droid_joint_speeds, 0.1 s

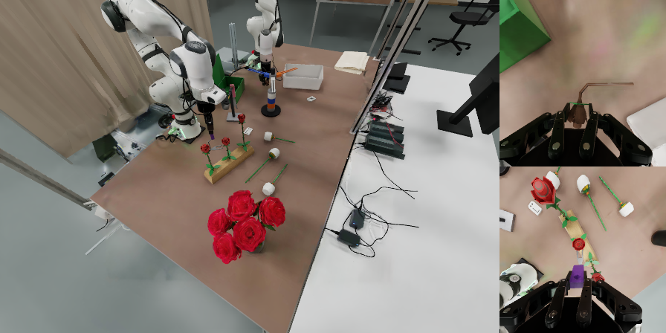R joints -11 -29 -8 -145 -9 114 -59, 355 -667 296, -5 -7 -100, 72 -69 1, 29. L joints -50 2 -9 -153 6 156 132, 228 167 79, 2 0 -100, 25 97 0, 43. Camera 871 -1132 882, -33 50 -80, 86 50 -5

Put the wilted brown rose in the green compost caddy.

[0.00, 0.00, 0.00, 0.00, 0.00, 0.00, 0.00, 1.00, 0.00, 0.01, 0.00, 0.00, 0.00, 0.01, 0.00, 0.96]
